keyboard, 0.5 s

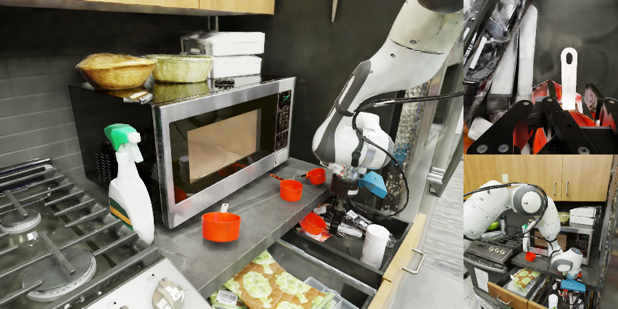R 308 540 749, -12 99 -10, -36 -13 -92, 36. Camera 451, 0 38 93, 100 -1 0

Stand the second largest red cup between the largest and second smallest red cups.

> a1 f3 s3 x1
